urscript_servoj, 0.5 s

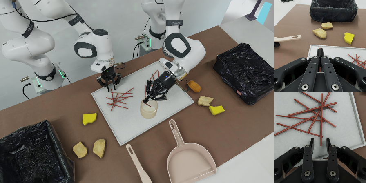R joints -6 -16 57 -154 -9 153 73, 316 -96 27, 31 -8 -95, -23 -97 0, 33. L joints -34 8 4 -119 -85 133 116, 553 -7 188, 15 -87 -47, -99 -17 0, 2. Camera 906 -237 961, -46 24 -85, 46 89 0
servoj([-0.0998, -0.2824, 0.9921, -2.6947, -0.1555, 2.6728, 1.2737]) # right
rq_move(158) # right
servoj([-0.5945, 0.1380, 0.0760, -2.0688, -1.4901, 2.3271, 2.0262]) # left
rq_move(249) # left

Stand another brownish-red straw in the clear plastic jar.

servoj([-0.1417, -0.2781, 1.0378, -2.7091, -0.1972, 2.6979, 1.3286]) # right
rq_move(159) # right
servoj([-0.5713, 0.1974, 0.0798, -2.0839, -1.5505, 2.2938, 2.1358]) # left
rq_move(255) # left
